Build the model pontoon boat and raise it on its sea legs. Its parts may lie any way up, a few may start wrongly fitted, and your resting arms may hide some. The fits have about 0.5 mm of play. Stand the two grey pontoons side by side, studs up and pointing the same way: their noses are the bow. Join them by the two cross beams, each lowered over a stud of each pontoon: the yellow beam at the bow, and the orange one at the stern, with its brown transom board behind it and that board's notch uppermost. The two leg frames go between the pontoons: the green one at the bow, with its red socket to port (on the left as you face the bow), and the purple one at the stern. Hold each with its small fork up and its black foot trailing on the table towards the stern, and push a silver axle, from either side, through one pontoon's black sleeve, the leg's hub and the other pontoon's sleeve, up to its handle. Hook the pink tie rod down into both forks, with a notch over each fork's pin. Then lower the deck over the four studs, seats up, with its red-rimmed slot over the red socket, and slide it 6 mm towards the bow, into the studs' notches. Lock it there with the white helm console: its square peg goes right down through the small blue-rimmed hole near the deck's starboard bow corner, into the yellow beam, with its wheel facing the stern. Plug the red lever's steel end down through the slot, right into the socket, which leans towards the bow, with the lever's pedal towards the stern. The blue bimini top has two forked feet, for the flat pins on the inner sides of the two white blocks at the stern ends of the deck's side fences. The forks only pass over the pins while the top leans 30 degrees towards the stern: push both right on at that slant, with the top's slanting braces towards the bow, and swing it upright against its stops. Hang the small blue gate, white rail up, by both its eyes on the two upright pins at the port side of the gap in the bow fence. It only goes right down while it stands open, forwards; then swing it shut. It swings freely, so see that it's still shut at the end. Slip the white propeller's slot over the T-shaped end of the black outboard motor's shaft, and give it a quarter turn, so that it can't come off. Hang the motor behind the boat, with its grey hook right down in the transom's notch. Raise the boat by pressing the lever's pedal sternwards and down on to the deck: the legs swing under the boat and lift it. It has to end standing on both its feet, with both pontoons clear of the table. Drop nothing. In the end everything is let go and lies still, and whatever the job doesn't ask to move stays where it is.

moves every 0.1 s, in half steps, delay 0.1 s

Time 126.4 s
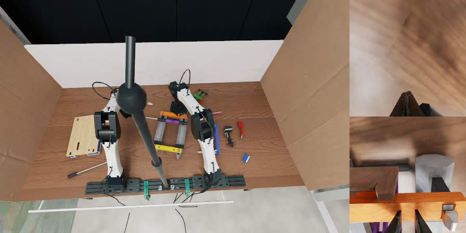C558 R506726392500600499598499481013 L429739396510599503578491562001

R513556481486500493500 L496502506506536498500
R513556483484500493500 L494500506506546496500
R513556481484500493500 L496500506508550496500
R513556483484500493500 L496502506508554496500
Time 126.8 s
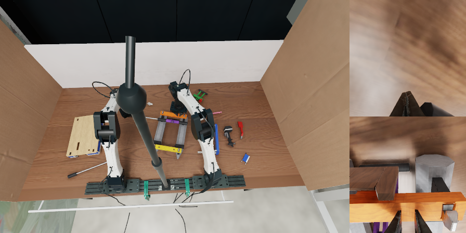C558 R506726392500600500598500481013 L429739396512599503587488548001

R513556483484500493500 L498502506508556496500
R513556483484500493500 L498504506508556496500
R513556483484500493500 L498504506506556496500
R513556481484500493500 L498506506506556496500
